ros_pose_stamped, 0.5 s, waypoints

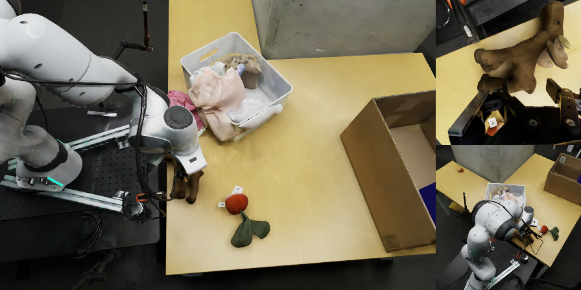R 461 -52 97, 0 0 -100, 35 94 0, 65. Camera 524 -421 1017, 4 44 -89, 100 -8 1
pose: {position: {x: 0.4613, y: -0.0517, z: 0.0968}, orientation: {x: 0.178, y: 0.984, z: 0.000, w: 0.001}}
gripper: {position: 0.0648}

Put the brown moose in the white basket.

pose: {position: {x: 0.4550, y: -0.0490, z: 0.0320}, orientation: {x: 0.173, y: 0.985, z: 0.003, w: -0.002}}
gripper: {position: 0.0646}
